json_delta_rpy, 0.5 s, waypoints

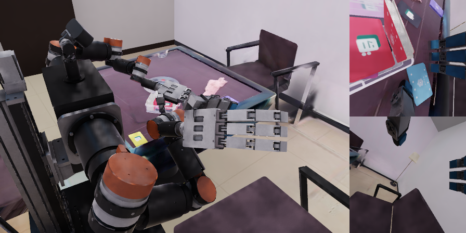R 369 -449 351, 93 1 -36, 0 100 2, 140, tips -102 -34 150, -163 -199 128, -134 -218 126, -105 -236 123. L 438 54 16, 16 5 -99, 87 -48 11, 65, tips -101 57 140, -113 137 142, -86 154 141, -54 162 136. Camera -92 -880 768, 40 72 -57, 88 -48 0

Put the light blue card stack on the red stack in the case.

{"right": {"index": {"index_x": -0.1, "index_y": -0.2, "index_z": -0.1}, "middle": {"middle_x": -0.1, "middle_y": -0.2, "middle_z": -0.1}, "ring": {"ring_x": -0.6, "ring_y": -0.8, "ring_z": -0.6}}, "left": {"position": {"x": 1.7, "y": 1.3, "z": -1.8}, "rotation": {"roll": 0.3, "pitch": -0.3, "yaw": 0.4}, "grip": 0.32, "thumb": {"thumb_x": 0.6, "thumb_y": 3.3, "thumb_z": -1.6}, "index": {"index_x": 4.9, "index_y": -7.7, "index_z": -1.8}, "middle": {"middle_x": 9.9, "middle_y": -17.0, "middle_z": -4.9}, "ring": {"ring_x": 8.1, "ring_y": -15.3, "ring_z": -6.3}}}
